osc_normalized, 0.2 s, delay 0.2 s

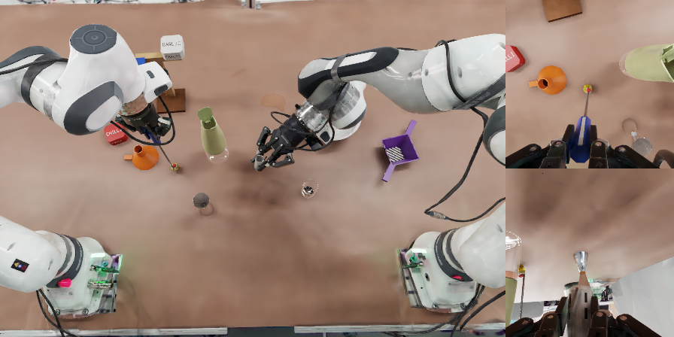R 253 -7 149, -49 72 -48, -85 -52 9, 26. L 285 262 279, 0 2 -100, -17 -99 -2, 18. Camera -82 9 1055, 33 0 -94, -1 -100 -1

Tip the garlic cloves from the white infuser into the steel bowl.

[-0.067, 0.078, -0.074, -0.006, -0.043, 0.033, 0.99, -0.016, 0.001, 0.000, 0.000, 0.000, 0.000, 0.99]
